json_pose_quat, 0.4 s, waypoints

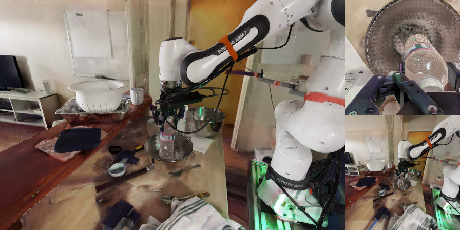R 459 54 204, 5 -8 -100, 58 81 -4, 61. Camera 208 626 522, 35 -86 -38, -92 -40 4
{"arm": {"position": [0.459, 0.054, 0.204], "rotation": [0.034, 0.303, 0.952, -0.031], "gripper": 0.061}}

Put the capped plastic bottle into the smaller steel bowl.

{"arm": {"position": [0.460, 0.049, 0.158], "rotation": [0.033, 0.304, 0.952, -0.032], "gripper": 0.021}}
